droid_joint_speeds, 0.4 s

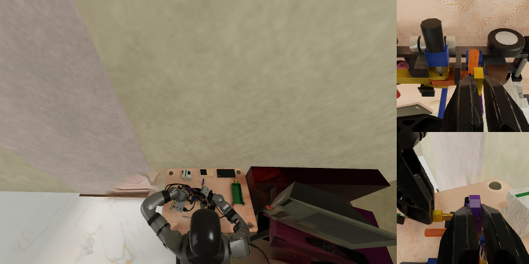R joints -34 -21 37 11 27 -1 29, 306 65 120, 37 92 -13, 93 -37 3, 8. L joints -101 68 -103 -17 45 -35 -38, 274 108 98, 29 -13 -95, 38 93 -1, 6. Camera -55 50 1145, 64 0 -77, 2 -100 2

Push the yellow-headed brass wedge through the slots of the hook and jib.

[0.00, 0.00, 0.00, 0.00, 0.00, 0.00, 0.00, 1.00, 0.02, 0.01, 0.00, -0.03, -0.01, 0.01, 0.00, 1.00]
